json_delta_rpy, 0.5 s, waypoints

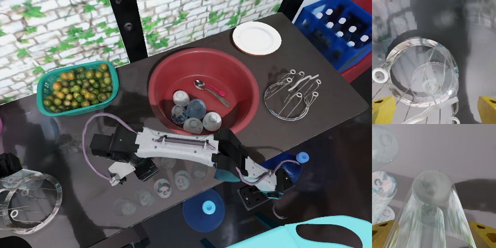R 244 70 117, 0 1 -100, 98 20 0, 62. L 360 446 215, 17 2 -98, 4 -100 -1, 76. Camera 41 4 808, 37 -17 -91, -41 -91 0

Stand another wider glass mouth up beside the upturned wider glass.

{"right": {"position": {"x": 3.0, "y": -2.8, "z": -13.2}, "rotation": {"roll": -1.6, "pitch": 0.3, "yaw": 0.4}, "grip": 0.54}, "left": {"position": {"x": -2.0, "y": 2.8, "z": -12.9}, "rotation": {"roll": -0.3, "pitch": 1.6, "yaw": 0.5}}}
